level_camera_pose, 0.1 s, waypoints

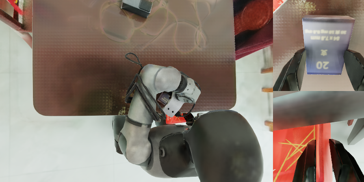R 431 803 -75, -18 69 70, 96 27 -1, 16. L 290 681 16, -1 100 -1, -83 -1 56, 50. Camera 728, 20 98 5, 98 -20 0
R608701231482569570596527499016 L572670254499600499417499556050

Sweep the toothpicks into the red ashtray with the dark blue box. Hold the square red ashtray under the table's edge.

R608701231483569570597526498001 L573670254499600500418500557039
